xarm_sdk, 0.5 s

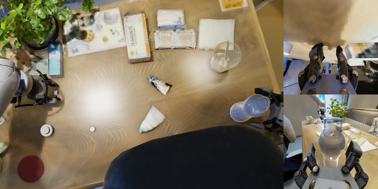R 225 -332 143, 50 87 0, 87 -50 0, 105. L 430 279 15, -8 -34 -94, 97 -24 1, 38. Camera 187 20 1059, 16 -4 -99, -22 -97 0
right.set_servo_cartesian([224.8, -331.9, 142.6, -40.4, -89.7, -79.3])
right.set_gripper_position(741)
left.set_servo_cartesian([429.7, 279.5, 15.1, 179.6, 20.2, 76.3])
left.set_gripper_position(272)

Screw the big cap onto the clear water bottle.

right.set_servo_cartesian([224.8, -331.9, 142.6, -50.8, -89.7, -68.8])
right.set_gripper_position(643)
left.set_servo_cartesian([428.4, 279.5, 14.4, 179.7, 20.2, 76.3])
left.set_gripper_position(177)
